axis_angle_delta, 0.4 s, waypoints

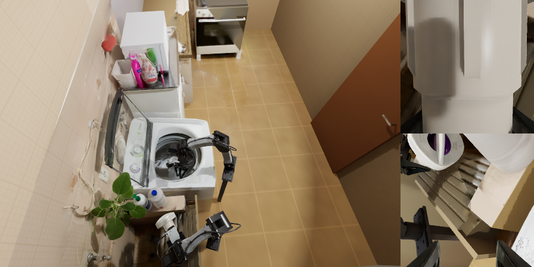R 318 -18 644, -8 86 -50, 63 -35 -69, 47. L 235 332 571, 44 -38 -82, -64 -76 1, 55. Camera 59 395 1939, 14 -50 -85, -96 -27 0

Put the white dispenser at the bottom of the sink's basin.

right position: 0.8 1.0 0.9; rotation: 0.29 -0.94 -0.19 9.7; gripper: 5.4
left position: 2.1 5.4 -2.8; rotation: 0.19 0.40 0.90 16.6; gripper: 3.9
